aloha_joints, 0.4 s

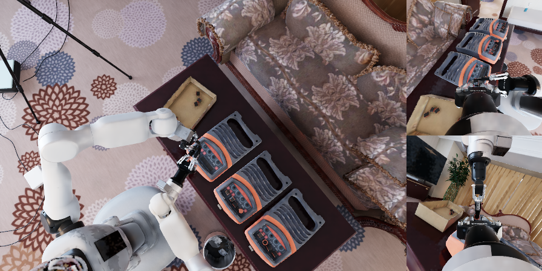R joints 19 71 -69 108 70 -17 62, 593 156 163, 90 43 -8, 41 -78 46, 21. L joints 103 63 -53 -82 -98 25 45, 595 157 168, 25 -39 -89, -88 -48 -4, 19. Camera 500 -24 1447, 11 16 -98, 84 -55 0
[1.792, 1.105, -0.931, -1.425, -1.709, 0.444, 0.785, 0.18, 0.330, 1.238, -1.213, 1.880, 1.217, -0.305, 1.087, 0.21]

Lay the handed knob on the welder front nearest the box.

[1.784, 1.103, -0.924, -1.419, -1.704, 0.443, 0.800, 0.31, 0.324, 1.225, -1.219, 1.882, 1.206, -0.295, 1.080, 0.06]
